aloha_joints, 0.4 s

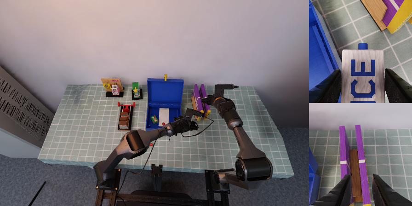R joints 6 80 -59 -11 30 15, 390 -265 234, 69 0 -73, -1 -100 -1, 23. L joints -61 127 -99 23 43 -51, 306 -143 83, 45 -22 -87, -44 -90 0, 48. Camera -126 20 1053, 50 3 -86, 2 -100 -2
[-1.069, 2.211, -1.731, 0.404, 0.744, -0.882, 0.49, 0.107, 1.391, -1.029, -0.185, 0.520, 0.264, 0.24]

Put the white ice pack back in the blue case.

[-0.890, 2.161, -1.609, 0.277, 0.590, -0.592, 0.44, 0.107, 1.391, -1.029, -0.185, 0.520, 0.264, 0.23]
